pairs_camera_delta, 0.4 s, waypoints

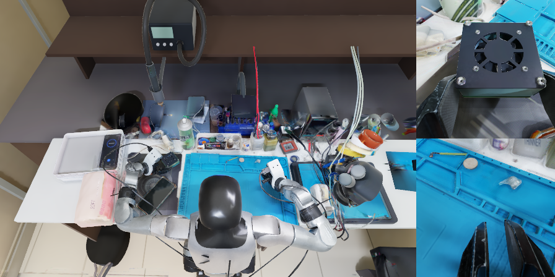R 239 149 1024, -37 -22 90, 89 -35 27, 14. L -187 111 1074, 68 -11 73, 61 64 -47, 62. Camera 982, -2 -57 -82

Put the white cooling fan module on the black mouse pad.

R: position x=+69 y=+17 z=+4 rotation rx=-1.7 ry=+19.1 rz=+24.3 grip=+1 | L: position x=-1 y=+1 z=+0 grip=-12
